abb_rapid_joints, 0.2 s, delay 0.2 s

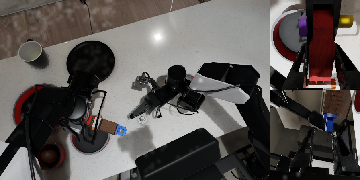R joints 30 127 -46 -89 74 76, 289 7 124, -22 97 10, 3 11 -99, 24. L joints -36 115 -108 68 24 -84, 354 169 119, 13 16 -98, 76 -65 0, 34. Camera 186 51 718, 29 -13 -95, -41 -91 0
T_ROB_R: MoveAbsJ [29.8,127.4,-45.8,-89.4,74.0,76.1], vmax, fine, tool0;
T_ROB_R: g_MoveTo 24.3;
T_ROB_L: MoveAbsJ [-35.8,114.5,-108.0,67.7,24.5,-84.1], vmax, fine, tool0;
T_ROB_L: g_MoveTo 33.8;

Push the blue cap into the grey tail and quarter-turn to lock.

T_ROB_R: g_MoveTo 24.7;
T_ROB_L: MoveAbsJ [-34.3,115.8,-107.3,63.7,24.1,-75.4], vmax, fine, tool0;
T_ROB_L: g_MoveTo 0.0;
